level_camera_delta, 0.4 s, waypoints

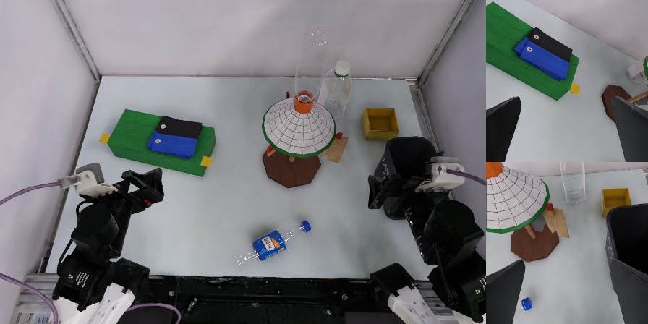R 311 674 357, -5 18 98, 99 12 3, 91. L -240 720 391, 2 10 99, 87 -49 3, 90. Camera 983, -1 86 51, 100 1 0

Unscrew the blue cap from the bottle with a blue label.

L542514505473525521500
